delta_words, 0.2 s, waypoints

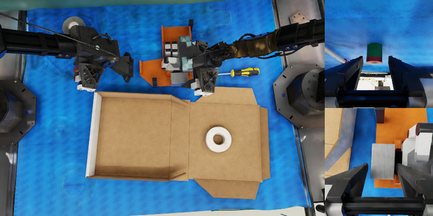R 68 736 248, -54 84 -5, -8 1 100, 43. L -262 740 274, -65 76 2, 0 3 -100, 35. Camera 771, 0 98 21, 100 0 0

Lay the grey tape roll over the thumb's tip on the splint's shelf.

R left 1 up 2 away 1 tipaway 0 open 1 L right 1 up 2 away 2 tipaway 0 open 1
